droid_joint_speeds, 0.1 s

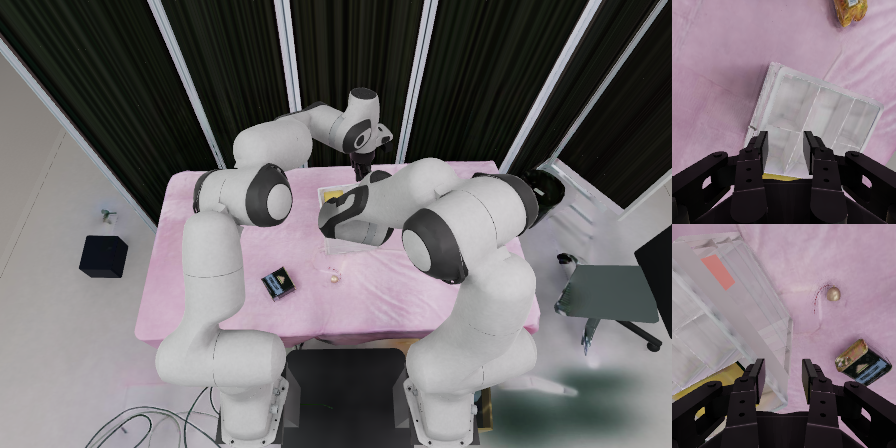R joints 11 12 19 -145 36 172 62, 454 -7 265, 18 27 -95, -92 39 -6, 32. L joints 0 45 -33 -85 21 117 -20, 612 -58 290, -13 -1 -99, -88 -46 12, 32. Camera -181 -4 1350, 51 2 -86, 0 -100 -3

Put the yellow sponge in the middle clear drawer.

[-0.49, 0.06, 0.43, 0.01, 1.10, -0.07, -0.56, 0.62, 0.07, -0.23, 0.04, -0.42, -0.07, 0.31, -0.45, 0.63]
